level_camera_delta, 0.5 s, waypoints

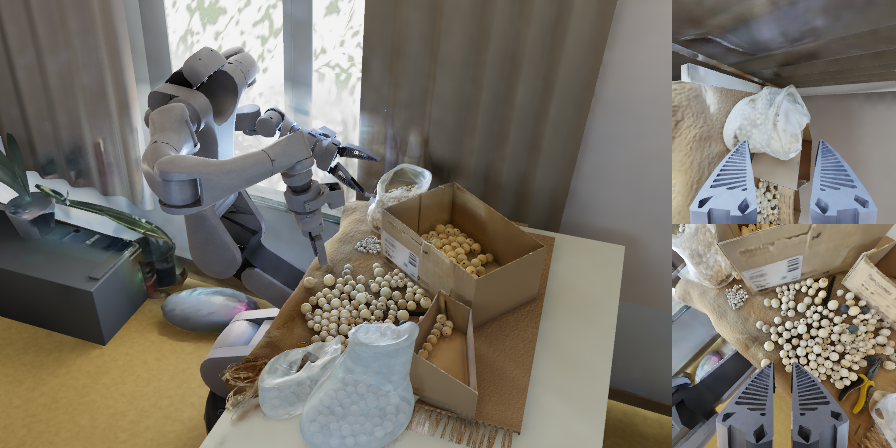R -40 1083 1435, 17 97 14, 35 7 -94, 31. L 99 1058 1807, 88 37 -30, 34 -93 -15, 119. Camera 1232, 0 56 83, 100 0 0

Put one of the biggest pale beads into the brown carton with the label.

R470555571512524515501
